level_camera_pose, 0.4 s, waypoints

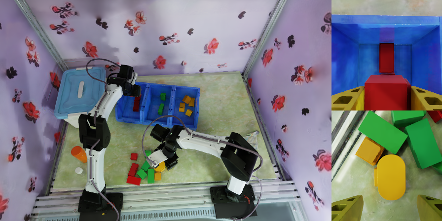R -26 881 259, -27 94 -20, -59 0 80, 55. L -196 825 642, 8 86 50, 99 -2 -13, 42. Camera 953, -1 85 53, 100 2 0
R494720315473594480441500580055 L451706410508586550599498487042

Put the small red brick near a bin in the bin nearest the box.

R492727314474594480441500581055 L452718417508586550599500485000
